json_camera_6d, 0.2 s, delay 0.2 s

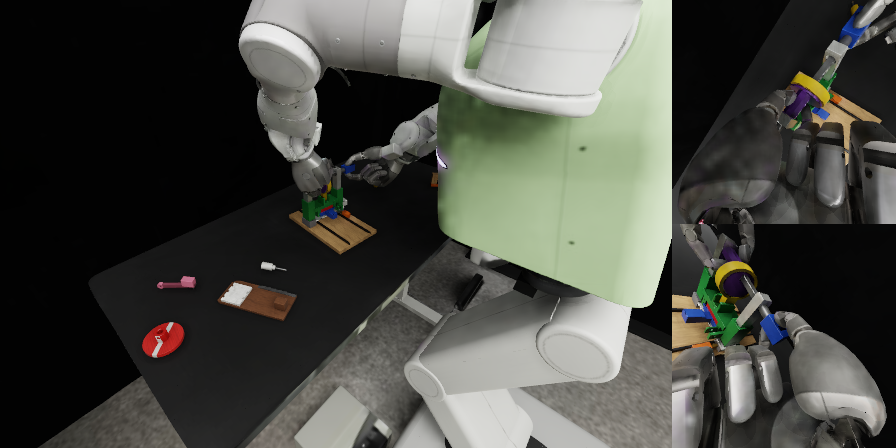R 35 -172 962, -99 9 -8, -3 -82 -57, 20, tips -43 -82 195, -42 -110 196, -24 -79 96, -4 -83 91, 16 -88 80. L -60 -125 897, 20 -6 98, 48 87 -4, 17, tips -41 81 194, -42 107 195, -25 76 99, -5 79 94, 14 82 85. Camera 564, 0 -82 -57
{"right": {"position": [0.035, -0.172, 0.962], "rotation": [0.115, 0.569, -0.815, -0.029, -0.818, -0.575], "gripper": 0.020, "thumb": [-0.043, -0.082, 0.195], "index": [-0.042, -0.110, 0.196], "middle": [-0.024, -0.079, 0.096], "ring": [-0.004, -0.083, 0.091], "little": [0.016, -0.088, 0.080]}, "left": {"position": [-0.060, -0.125, 0.897], "rotation": [0.852, -0.483, -0.201, 0.485, 0.874, -0.043], "gripper": 0.017, "thumb": [-0.041, 0.081, 0.194], "index": [-0.042, 0.107, 0.195], "middle": [-0.025, 0.076, 0.099], "ring": [-0.005, 0.079, 0.094], "little": [0.014, 0.082, 0.085]}}

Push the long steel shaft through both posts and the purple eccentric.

{"right": {"position": [0.032, -0.170, 0.960], "rotation": [0.114, 0.569, -0.814, -0.031, -0.817, -0.576], "gripper": 0.000, "thumb": [-0.044, -0.081, 0.195], "index": [-0.042, -0.110, 0.196], "middle": [-0.024, -0.079, 0.096], "ring": [-0.004, -0.083, 0.091], "little": [0.016, -0.088, 0.080]}, "left": {"position": [-0.060, -0.125, 0.897], "rotation": [0.853, -0.482, -0.201, 0.484, 0.874, -0.042], "gripper": 0.000, "thumb": [-0.042, 0.081, 0.194], "index": [-0.042, 0.108, 0.195], "middle": [-0.025, 0.076, 0.099], "ring": [-0.005, 0.079, 0.094], "little": [0.014, 0.082, 0.085]}}
